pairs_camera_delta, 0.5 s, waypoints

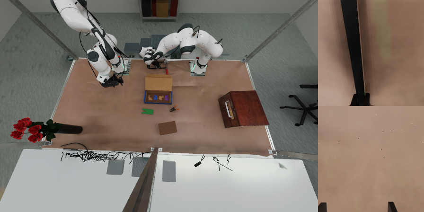R -396 -198 903, 2 31 95, -97 23 -6, 73. L 15 -522 1268, 60 23 77, -3 -95 31, 9. Camera 1063, -1 -31 -95

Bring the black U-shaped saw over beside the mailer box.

R: position x=+0 y=+0 z=+0 grip=-1 | L: position x=-1 y=-13 z=-36 grip=-9
